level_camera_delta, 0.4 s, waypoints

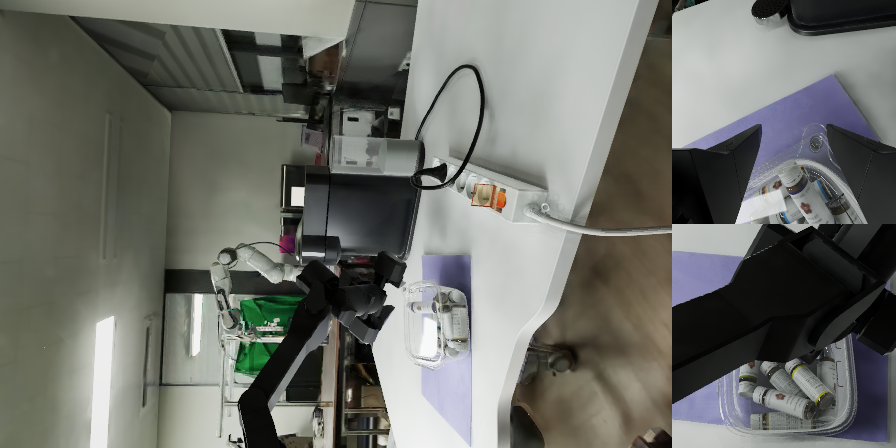R -806 220 148, -64 74 21, 57 28 77, 59. Camera 310, -93 10 35, 11 99 0

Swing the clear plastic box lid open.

R500481495499500499502
